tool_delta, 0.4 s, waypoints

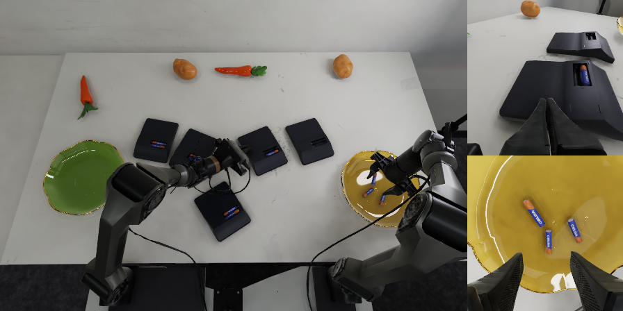R 437 785 258, -10 99 -8, 59 -1 -81, 55. L 45 830 391, 75 37 55, 59 -1 -81, 0. Camera 857, 0 91 41, 100 0 0

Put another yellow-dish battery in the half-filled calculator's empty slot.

R502501507499499499501 L483500500500494500500
